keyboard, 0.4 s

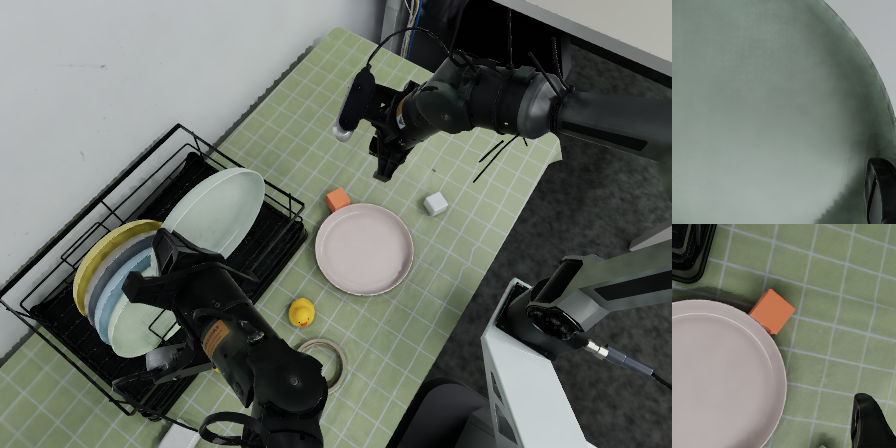R 76 546 381, -24 91 33, 34 -24 91, 22. L -173 433 172, -64 23 74, -58 -78 -26, 3. Camera 773, 2 91 41, 100 -2 0

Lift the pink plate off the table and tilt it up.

R> d20 f41 w4 k11 e5 l3 L> a10 f4 s13 k8 q2 j9 x3
